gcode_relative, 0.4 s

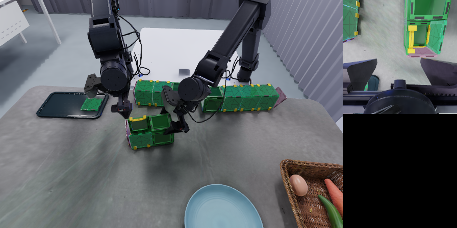R 355 -208 122, 2 1 -100, 97 25 2, 87. L 378 -74 77, 17 -65 -74, 97 25 0, 81. Camera 787 -32 560, -69 -3 -73, -5 100 1

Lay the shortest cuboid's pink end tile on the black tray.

T1 G91 G1 X13.4 Y12.7 Z-28.2 A0.1 B0.2 C1.1 S87.7
T2 G91 G1 X0.0 Y0.0 Z0.0 A0.0 B0.0 C0.0 S49.6
